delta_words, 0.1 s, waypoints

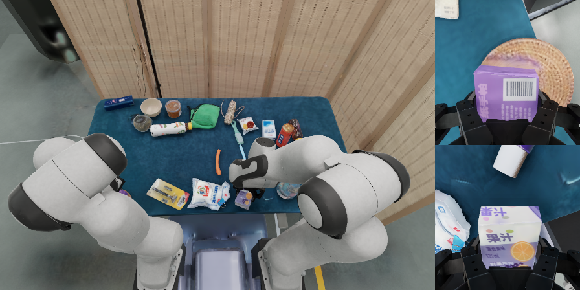R 143 1051 374, -13 95 -28, 91 0 -41, 60. L -441 1073 378, 4 100 -2, -37 0 -93, 63. Camera 1128, 2 85 52, 100 -2 0

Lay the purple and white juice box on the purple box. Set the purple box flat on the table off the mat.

R left 2 up 18 away 5 tipaway 0 open 1 L left 1 up 8 away 2 tipaway 0 close 1
